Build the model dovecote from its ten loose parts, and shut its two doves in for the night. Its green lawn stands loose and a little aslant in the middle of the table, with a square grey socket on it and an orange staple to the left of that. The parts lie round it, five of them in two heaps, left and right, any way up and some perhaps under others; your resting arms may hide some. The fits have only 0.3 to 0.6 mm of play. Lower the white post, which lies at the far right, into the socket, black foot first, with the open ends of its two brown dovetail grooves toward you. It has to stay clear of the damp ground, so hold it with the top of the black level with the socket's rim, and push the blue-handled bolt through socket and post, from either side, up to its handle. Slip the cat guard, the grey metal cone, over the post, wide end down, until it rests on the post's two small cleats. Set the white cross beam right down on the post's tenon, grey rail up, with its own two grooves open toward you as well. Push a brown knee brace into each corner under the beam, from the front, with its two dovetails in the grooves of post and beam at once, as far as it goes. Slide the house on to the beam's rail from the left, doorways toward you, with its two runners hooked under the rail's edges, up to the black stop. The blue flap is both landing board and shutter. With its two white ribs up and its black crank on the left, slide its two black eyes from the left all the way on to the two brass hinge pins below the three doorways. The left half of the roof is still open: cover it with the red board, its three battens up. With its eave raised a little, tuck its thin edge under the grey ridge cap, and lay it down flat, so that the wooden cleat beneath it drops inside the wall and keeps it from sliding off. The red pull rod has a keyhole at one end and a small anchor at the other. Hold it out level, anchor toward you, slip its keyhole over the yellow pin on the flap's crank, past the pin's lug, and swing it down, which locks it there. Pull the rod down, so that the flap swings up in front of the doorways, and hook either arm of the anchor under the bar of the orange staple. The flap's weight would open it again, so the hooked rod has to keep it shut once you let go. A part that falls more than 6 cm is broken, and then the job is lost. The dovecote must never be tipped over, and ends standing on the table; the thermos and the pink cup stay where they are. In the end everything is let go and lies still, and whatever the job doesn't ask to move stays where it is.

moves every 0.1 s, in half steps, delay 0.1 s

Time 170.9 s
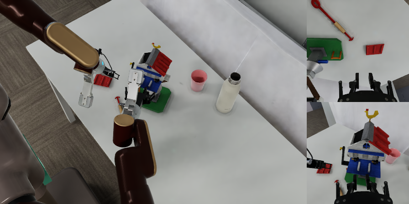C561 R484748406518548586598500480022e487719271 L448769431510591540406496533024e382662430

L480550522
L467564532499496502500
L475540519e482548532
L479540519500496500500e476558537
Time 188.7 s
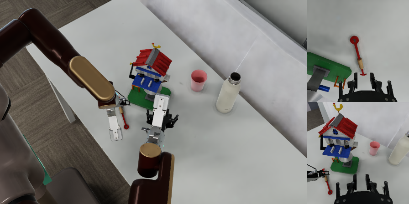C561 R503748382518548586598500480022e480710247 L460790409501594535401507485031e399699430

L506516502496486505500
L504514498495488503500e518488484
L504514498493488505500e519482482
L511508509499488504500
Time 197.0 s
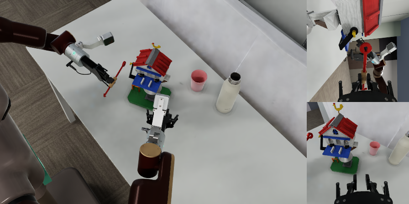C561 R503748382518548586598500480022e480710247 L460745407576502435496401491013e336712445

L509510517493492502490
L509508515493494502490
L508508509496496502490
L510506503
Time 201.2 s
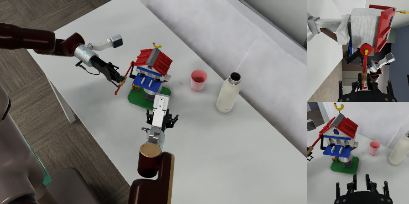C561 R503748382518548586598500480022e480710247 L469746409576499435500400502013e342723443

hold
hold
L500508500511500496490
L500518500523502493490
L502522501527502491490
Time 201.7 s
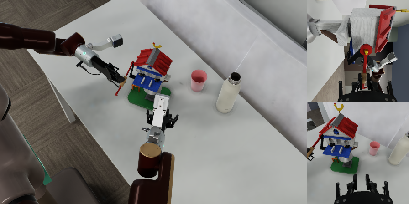C561 R503748382518548586598500480022e480710247 L469748409576503435498400493013e342723443

L502522504530500488490
L502520507528500487490
L501518506527500488490e498512496
L504520508527500488490e498512496
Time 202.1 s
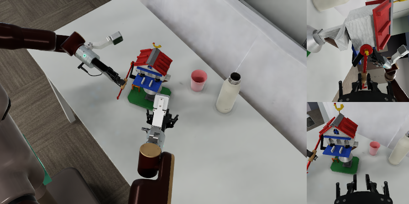C561 R503748382518548586598500480022e480710247 L469753410576511436489405471013e342723443

L504520508528500487490
L504520511530500488490
L504520511530502488490
L504518511530502488490
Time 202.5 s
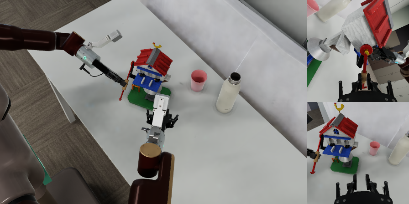C561 R503748382518548586598500480022e480710247 L470758412577517439480415451013e342724443

L506518512528500487490
L508518516528500487490
L506516518530500488490
L508514519530500488490
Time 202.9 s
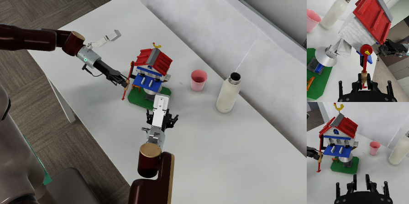C561 R503748382518548586598500480022e480710247 L471762415579523443473430434012e342724443

L508512519527500488490
L508512519522500492490
L506514518519500492490
L506514518516500492490
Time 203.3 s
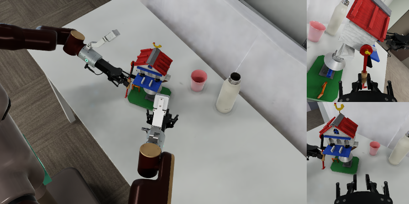C561 R503748382518548586598500480022e480710247 L473764419581527447468445423012e343724443

L506516515512500494490
L506518515512500494490
L506518515514500496490
L504520514514498496490
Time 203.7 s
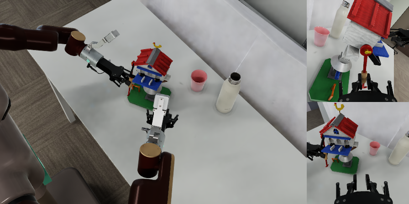C561 R503748382518548586598500480022e480710247 L474768422582528450465455418012e344725443

L504520514515498494490e501514496
L503522512515500494490e502514494
L504520511515500494490
L504520511515500494490
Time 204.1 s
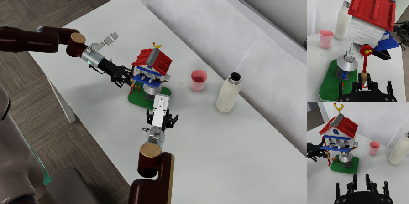C561 R503748382518548586598500480022e480710247 L475771424584529454464466413012e345727442

L501522508514500496490
L499516504508500499490
L500514503508500499490
L502516504512500497490
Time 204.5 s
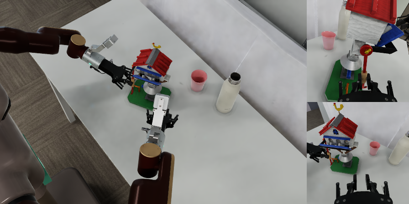C561 R503748382518548586598500480022e480710247 L476774426585531456463475411013e345727442

L500516503511500496490
L499516502512500494490
L499518502514500496490
L497512500508502499490
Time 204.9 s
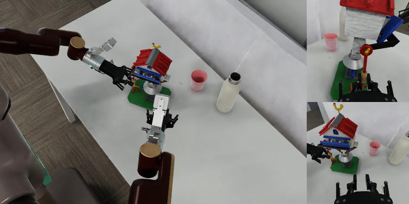C561 R503748382518548586598500480022e480710247 L476777427586531460462485409013e345728442

L497504498
hold
hold
hold
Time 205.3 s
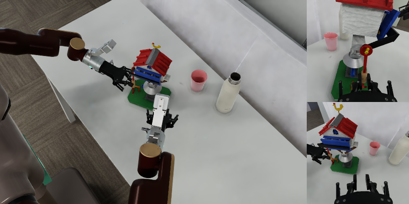C561 R503748382518548586598500480022e480710247 L476777427586532459462486409013e345728442

L502504501506498499490
L502506504511498496490
L502506504514500496490
L501506506512500497490
L502502507512498494490
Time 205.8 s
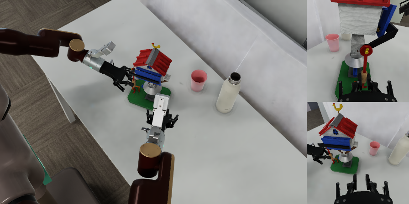C561 R503748382518548586598500480022e480710247 L476778428587533463462495408013e345728442

L504500508512498494490
L501502506511500496490
L501502506510500497490
L502498507507500498490
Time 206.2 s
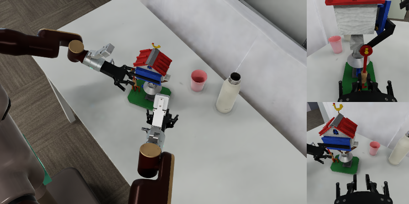C561 R503748382518548586598500480022e480710247 L477779429588533466463504407013e345728442

L501496506
L502498504
hold
hold
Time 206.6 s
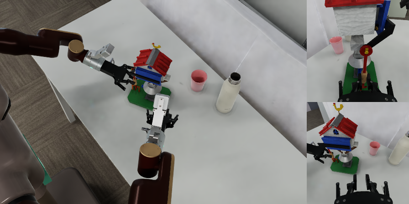C561 R503748382518548586598500480022e480710247 L477778430588533467463506407013e345728442

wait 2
L499500502500500500514
L497498500500500500514
L496498502500500500511
L496498502
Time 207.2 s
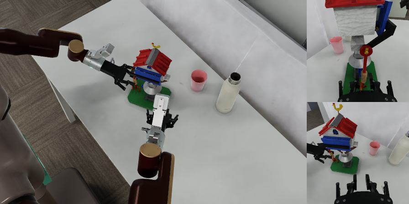C561 R503748382518548586598500480022e480710247 L477778430588533467463506407025e345727442

hold
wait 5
L485494506
L471490510
L461486517
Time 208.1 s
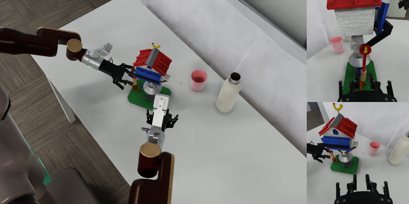C561 R503748382518548586598500480022e480710247 L474777431588533467463506407025e342726442

L458486515
L474490510
L479492507
L475490506
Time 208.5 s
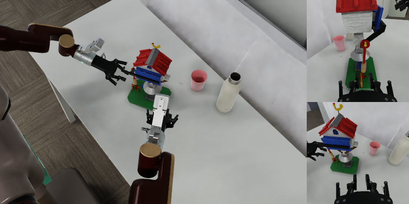C561 R503748382518548586598500480022e480710247 L468774433588533466462506408025e336723442

L474492510
L479494507
L485496506
L488496506
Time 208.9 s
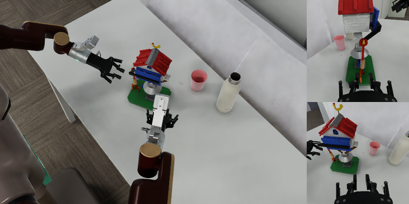C561 R503748382518548586598500480022e480710247 L463773436588533467463506407025e333721442

L488496503
L486496504
L486496504
L492496504
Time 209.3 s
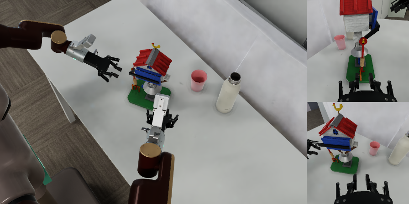C561 R503748382518548586598500480022e480710247 L461772436588533467463506407025e331719442

hold
hold
hold
hold
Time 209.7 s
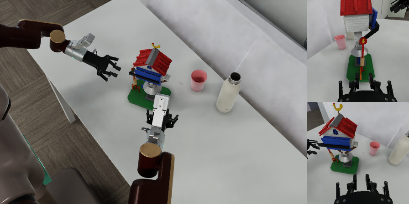C561 R503748382518548586598500480022e480710247 L460772437588533467463506407025e330719442

hold
hold
hold
hold
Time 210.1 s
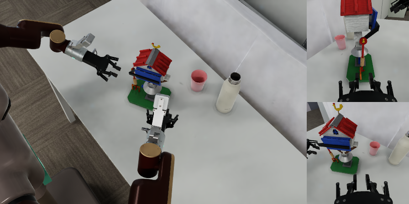C561 R503748382518548586598500480022e480710247 L460772437588533467463506407025e330719442

hold
hold
hold
hold
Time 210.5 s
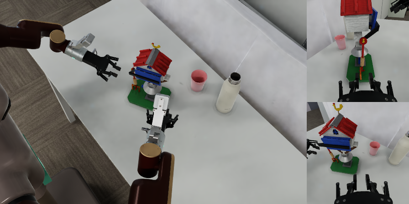C561 R503748382518548586598500480022e480710247 L460772437588533467463506407025e330719442

hold
hold
hold
hold
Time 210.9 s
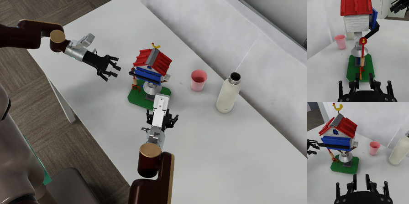C561 R503748382518548586598500480022e480710247 L460772437588533467463506407025e330719442

done
